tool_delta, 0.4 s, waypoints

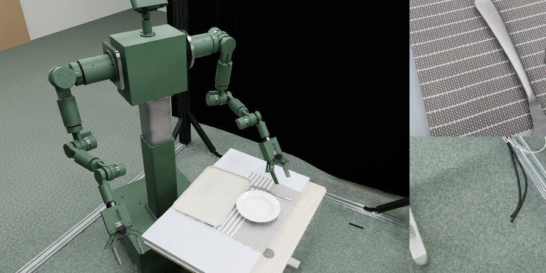R -277 1162 869, 38 71 -59, -85 2 -53, 85. L 392 1204 1373, 37 78 -51, -78 -4 -63, 76. Base. Camera 1282, 0 56 83, 100 0 0

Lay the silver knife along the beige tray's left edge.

R500500500 L490522503510460478473
